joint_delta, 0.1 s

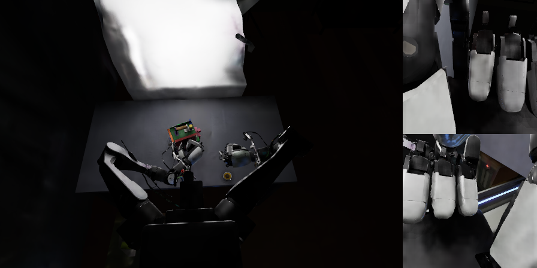R joints -80 -35 54 -57 90 -109, 295 -194 177, 38 36 -85, 44 -88 -18, 61, tips 37 118 72, 41 31 80, 24 76 9, 40 74 -4, 55 72 -17. L joints 49 -87 41 144 60 20, 374 16 113, 69 21 -70, 35 -93 7, 20, tips 32 -94 72, 32 -47 74, 19 -71 12, 33 -72 -1, 47 -71 -13. Camera -169 -33 1194, 48 -3 -88, -4 -100 1

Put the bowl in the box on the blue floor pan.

R409442489565492354506t500500500i500501500m500500500l500500500 L500500500500500500480t500500500i500500500r500500500
